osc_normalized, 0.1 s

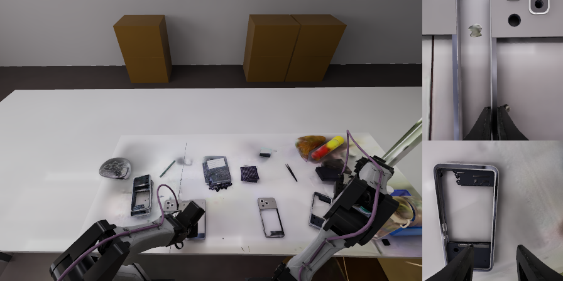R 274 -528 98, 6 -4 -100, -42 -91 1, 35. L 218 93 17, 42 -2 -91, 0 -100 2, 5. Camera -88 -1 843, 69 -1 -72, -2 -100 0

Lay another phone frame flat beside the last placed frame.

[0.002, 0.001, 0.002, 0.000, 0.000, 0.000, 0.20, 0.000, 0.000, 0.000, 0.000, 0.000, 0.000, 0.99]
